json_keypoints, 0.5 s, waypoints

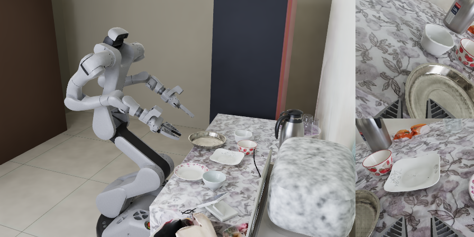R 251 -75 134, 82 24 -53, 10 -96 -27, 27. L 205 272 137, 81 4 -58, 32 -86 40, 28. Base. Camera 914 -1663 865, -36 87 -34, 92 39 0
{"right": {"points": [153.3, -104.0, 196.9, 248.9, -52.8, 140.4, 253.8, -98.2, 127.4]}, "left": {"points": [107.5, 267.5, 206.2, 212.9, 251.5, 146.2, 197.5, 292.4, 127.1]}, "base": [0.0, 0.0, 0.000]}

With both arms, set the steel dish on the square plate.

{"right": {"points": [196.7, -9.8, 145.8, 281.2, 57.2, 88.1, 287.4, 14.3, 67.4]}, "left": {"points": [126.9, 272.3, 168.2, 227.2, 257.5, 99.9, 207.5, 295.0, 79.0]}, "base": [0.1, 0.2, 0.000]}
